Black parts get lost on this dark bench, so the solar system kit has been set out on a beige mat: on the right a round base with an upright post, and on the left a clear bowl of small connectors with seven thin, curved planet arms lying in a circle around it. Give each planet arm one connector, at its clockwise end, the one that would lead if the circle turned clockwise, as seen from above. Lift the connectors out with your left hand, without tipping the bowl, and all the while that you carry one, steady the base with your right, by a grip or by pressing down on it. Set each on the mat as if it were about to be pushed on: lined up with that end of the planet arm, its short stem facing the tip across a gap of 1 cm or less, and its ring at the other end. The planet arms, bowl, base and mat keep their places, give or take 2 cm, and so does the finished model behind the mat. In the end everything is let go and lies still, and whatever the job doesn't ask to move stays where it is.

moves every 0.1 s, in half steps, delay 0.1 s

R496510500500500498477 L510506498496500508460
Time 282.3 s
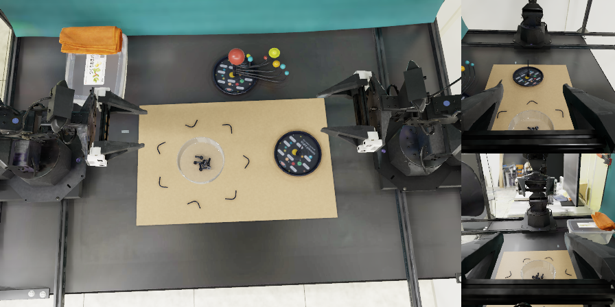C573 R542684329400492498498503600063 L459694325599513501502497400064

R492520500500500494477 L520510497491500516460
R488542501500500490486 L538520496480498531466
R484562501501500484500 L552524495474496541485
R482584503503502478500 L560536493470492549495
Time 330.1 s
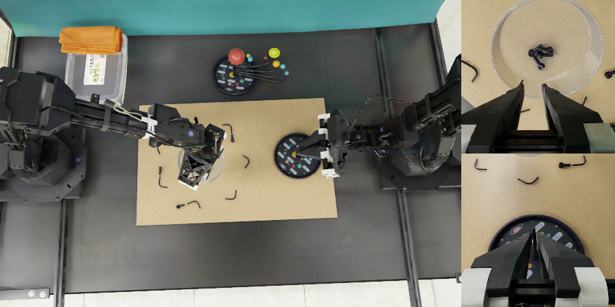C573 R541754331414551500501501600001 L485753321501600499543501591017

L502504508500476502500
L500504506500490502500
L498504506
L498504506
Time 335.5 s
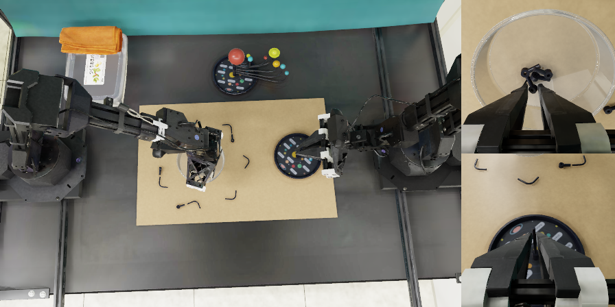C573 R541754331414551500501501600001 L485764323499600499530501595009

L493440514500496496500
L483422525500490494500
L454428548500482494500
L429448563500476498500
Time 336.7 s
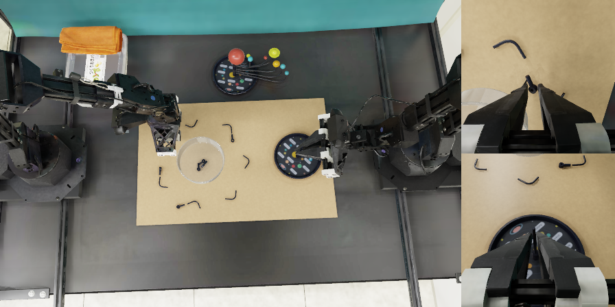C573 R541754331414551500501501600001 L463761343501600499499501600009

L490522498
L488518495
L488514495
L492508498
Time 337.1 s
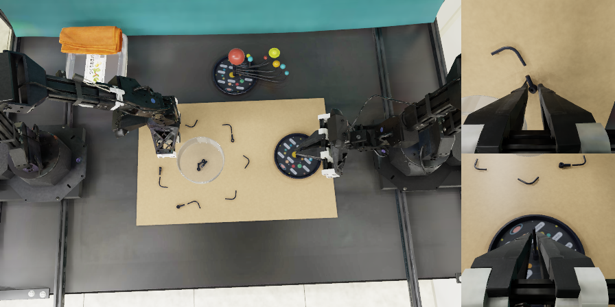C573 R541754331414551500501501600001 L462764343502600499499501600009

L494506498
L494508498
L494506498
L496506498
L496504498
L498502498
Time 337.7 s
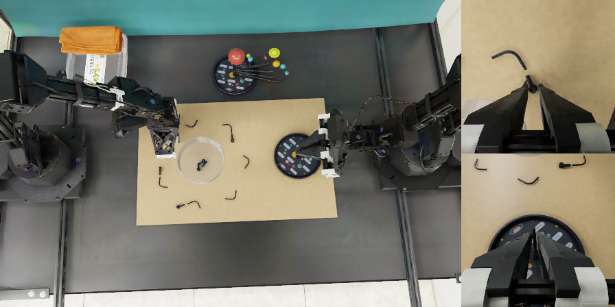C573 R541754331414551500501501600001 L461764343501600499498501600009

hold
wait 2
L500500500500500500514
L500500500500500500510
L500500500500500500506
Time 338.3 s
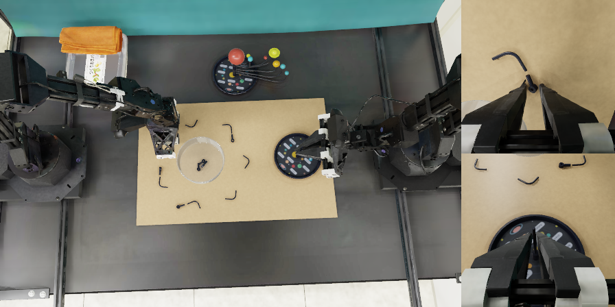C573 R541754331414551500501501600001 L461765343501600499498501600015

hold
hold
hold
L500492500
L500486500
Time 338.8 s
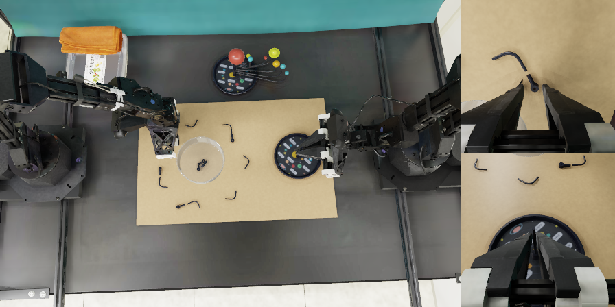C573 R541754331414551500501501600001 L461765343501600499498501600019

L504470498500518500500
L508454496500536498500
L523440489502568494500
L535436480502592494500
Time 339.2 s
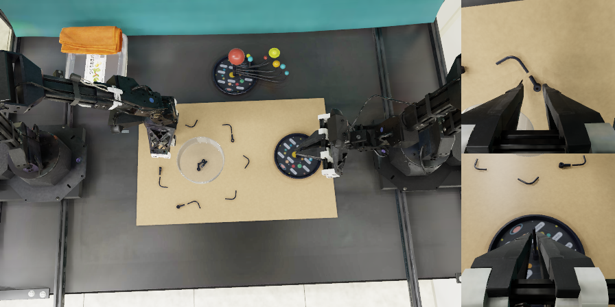C573 R541754331414551500501501600001 L460761342498600498512502599019

L546446468500606494500
L550454462500612494500
L556466457500612492500
L558476455500612494500
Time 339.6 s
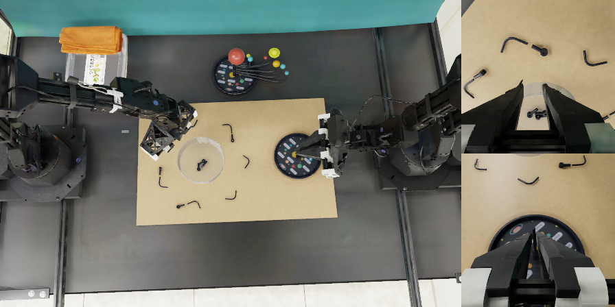C573 R541754331414551500501501600001 L465754337498600499570502571019

L558488453500614496500
L558494451500614496500
L556498457500610494500
L552500459500608494500
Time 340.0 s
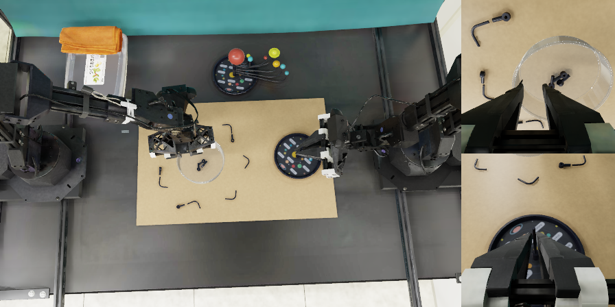C573 R541754331414551500501501600001 L473753328498600499600503507019

L542498470500586494500
L535494480500564494500
L525492489500534494500
L520490497500514494500
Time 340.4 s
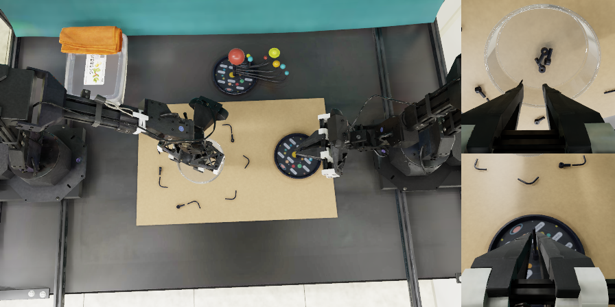C573 R541754331414551500501501600001 L478755323497600499591502459019

L518488499500504494500
L516488499500504494500
L516490499500504494500
L516490501502502494500
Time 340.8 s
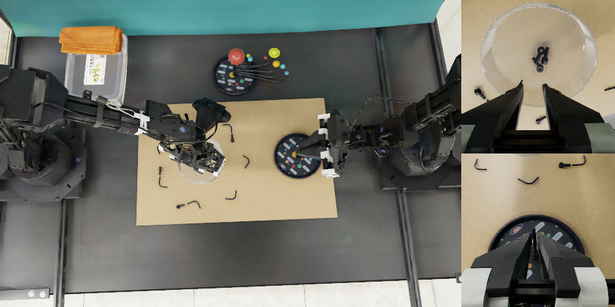C573 R541754331414551500501501600001 L478755323498600499590502456019

L512492501
L508492498
L504496500
L502496500
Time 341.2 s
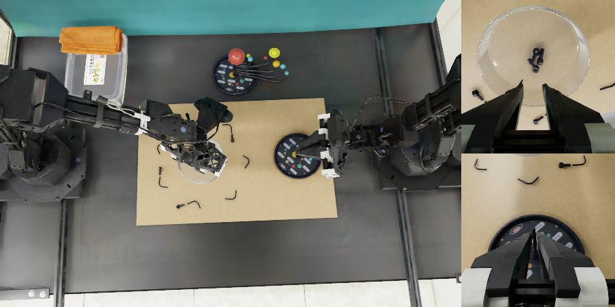C573 R541754331414551500501500600001 L480754323499600500589501455019

L502496500
L502496500
L502496500
hold
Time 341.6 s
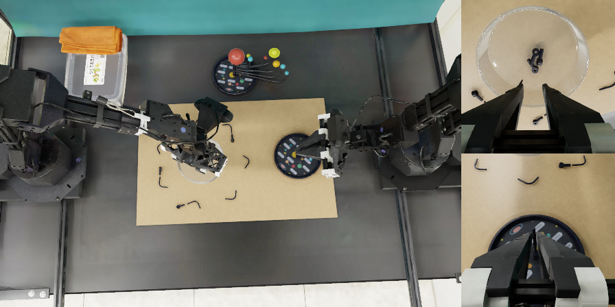C573 R541754331414551500501500600001 L480754323499600500589501455019

hold
L500510498
L500522500
L500536500
L492552500
L488550499500502506500
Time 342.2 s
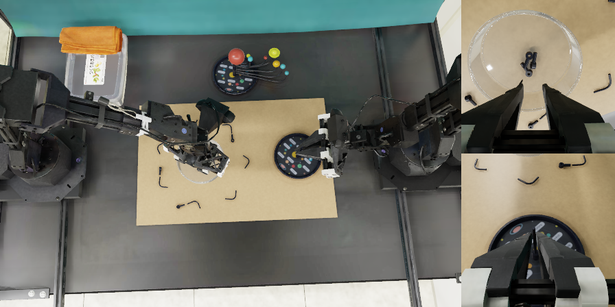C573 R541754331414551500501500600001 L482757323503600500589498455019

L486540501500502506500
L486528501500500506500
L484522501500500506500
L484518501500500506500
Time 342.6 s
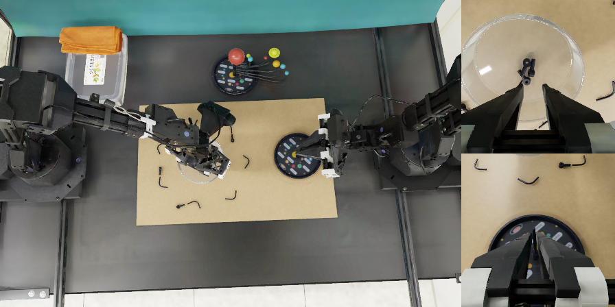C573 R541754331414551500501500600001 L482759323503600500589497455019

L484516501500500506500
L484518501500500506500
L484518501500502508500
L488512499
L492508502
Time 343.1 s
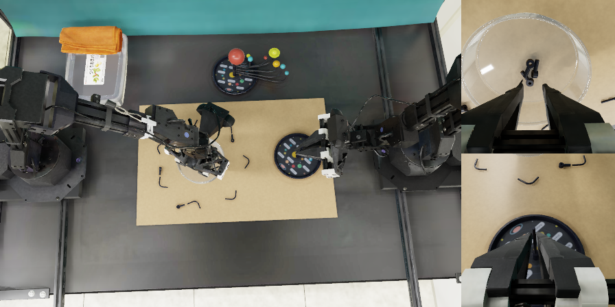C573 R541754331414551500501500600001 L481761323501600500589499455019

L496504500
hold
hold
hold
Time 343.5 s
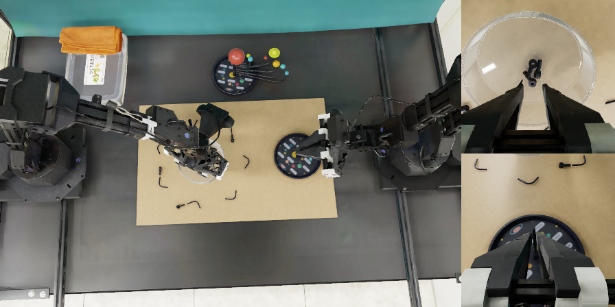C573 R541754331414551500501500600001 L480762323500600500589500455019

hold
L500504500
L498508502
L498510502
L498512502
L498510502
L500508502
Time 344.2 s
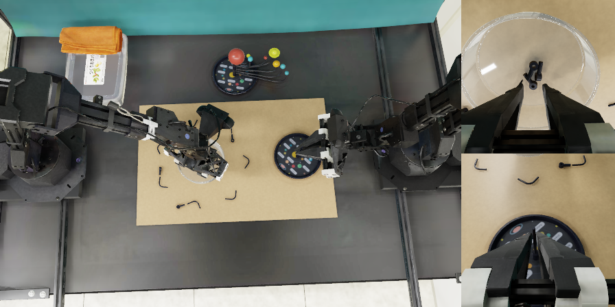C573 R541754331414551500501500600001 L480763323499600500589500454019

L500506502
hold
hold
hold
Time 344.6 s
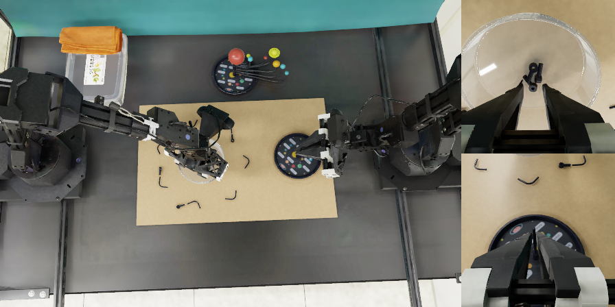C573 R541754331414551500501500600001 L480764323499600500589500454019

hold
L498500502500498498494
L498500502500498500494
L500498502500498500490
L502496500500500498492
L502498500500500498494
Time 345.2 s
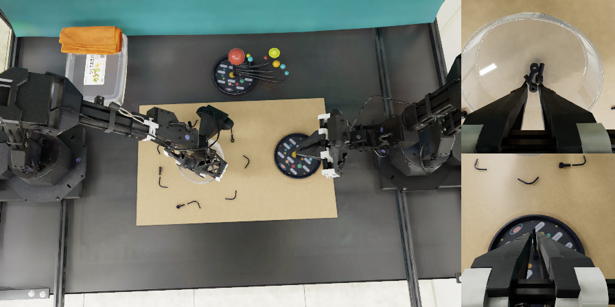C573 R541754331414551500501500600001 L480765323499600500589500454009

L502498500500498500495
L500498502500498500495
L502498502500498500495
L502498500500500498504
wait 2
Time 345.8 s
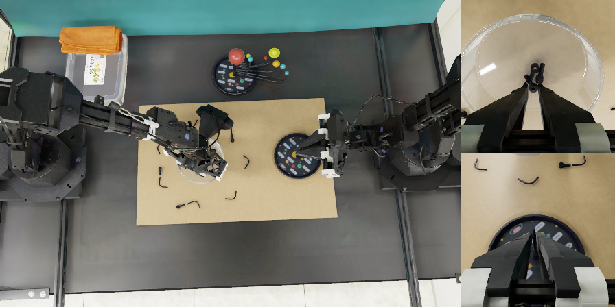C573 R541754331414551500501500600001 L480765323500600500589500455008

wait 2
L500484500
L500472498
L516450497500510500500
L536432494500520500500
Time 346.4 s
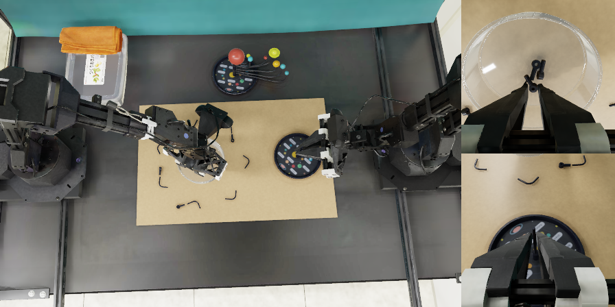C573 R541754331414551500501500600001 L480762323499600500589501454008

L569434487498534498500
L591446482498542496500
L601480479500548498500
L603506475500550500500
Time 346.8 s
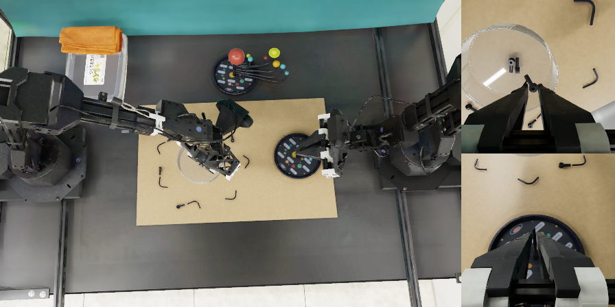C573 R541754331414551500501500600001 L490752322500600499579500438008

L591534474500550500500
L579552478500550498500
L553550485500542498500
L533544490500534498500
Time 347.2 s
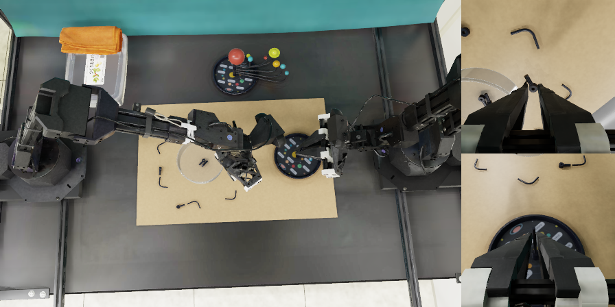C573 R541754331414551500501500600001 L504758319499600499557500418008

L518528491500520498500
L514518491500510498500
L512512495
L514512497
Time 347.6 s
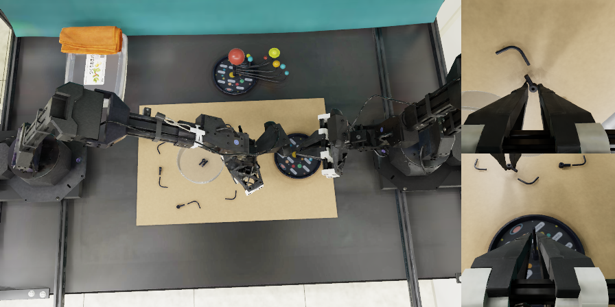C573 R541754331414551500501500600001 L506763319499600499549500413008

L514506497
L512502497
L510498494
L510498496
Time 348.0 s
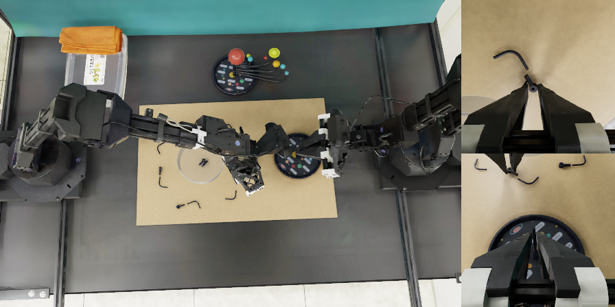C573 R541754331414551500501500600001 L507764319499600499548500412008

L508498496
L506500496
hold
hold
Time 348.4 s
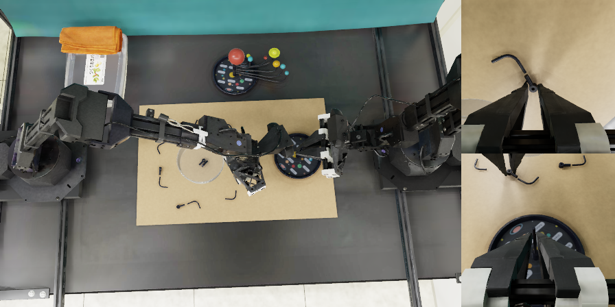C573 R541754331414551500501500600001 L508764319500600499547500412008

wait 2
L498500498500498498500
L494502496
L494500498
L494500500
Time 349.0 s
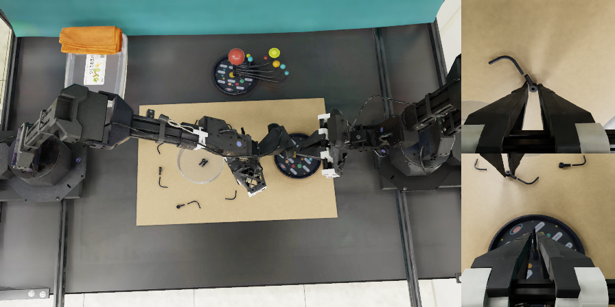C573 R541754331414551500501500600001 L508765318501600499547499412008

L494498502
L494498502
L494498500
L496496502
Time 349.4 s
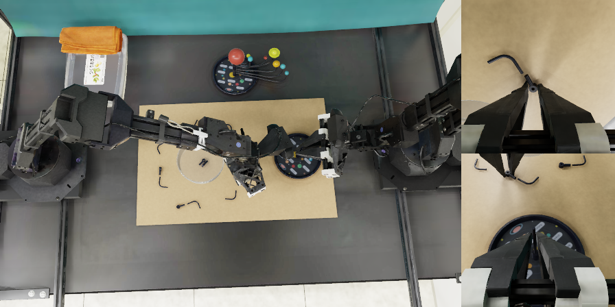C573 R541754331414551500501500600001 L508765318500600499547499412008

L498494500
L498494500
L500496500
L502496502
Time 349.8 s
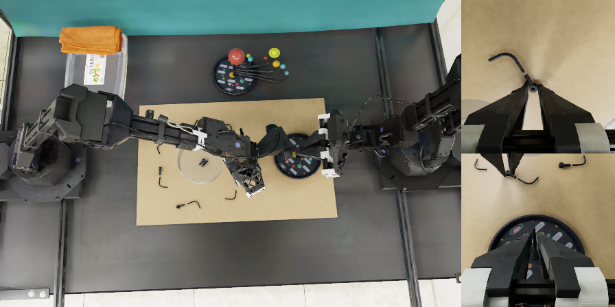C573 R541754331414551500501500600001 L507765318500600499548500412008

L502494500
L502494500
hold
hold
hold
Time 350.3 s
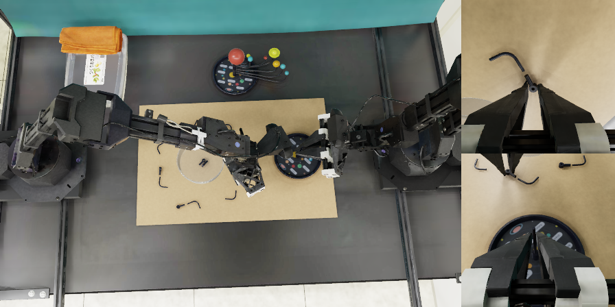C573 R541754331414551500501500600001 L507765318500600500548499412008

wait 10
L502500500500498500523
L500502500500498502523
L500502500500498500515
hold
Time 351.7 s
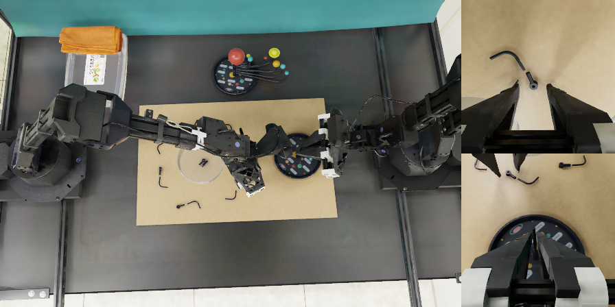C573 R541754331414551500501500600001 L507764318500600500548500413029

hold
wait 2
L500486500
L500470500
L484446503500528500500
